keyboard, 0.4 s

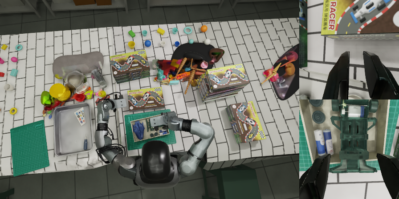R 87 987 170, -16 99 2, -16 -5 99, 57. L -160 1020 309, 50 76 41, 15 39 -91, 17. Camera 1074, 1 95 30, 100 -1 0

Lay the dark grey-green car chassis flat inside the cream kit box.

R> a6 f36
